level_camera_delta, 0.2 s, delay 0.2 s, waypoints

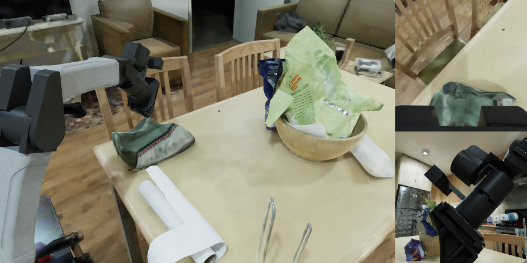R -151 469 732, 19 74 65, 96 0 -29, 13. Camera 603, 0 59 81, 100 0 0

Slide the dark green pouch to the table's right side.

R504541508492502501496
